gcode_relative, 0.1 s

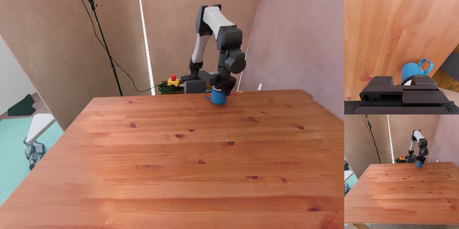R 378 95 71, -3 0 -100, -94 -33 3, 11. Camera 994 -177 419, -80 0 -59, 4 100 -6

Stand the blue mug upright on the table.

G91 G1 X-1.2 Y0.0 Z1.7 A-0.3 B0.4 C0.0 S0.0
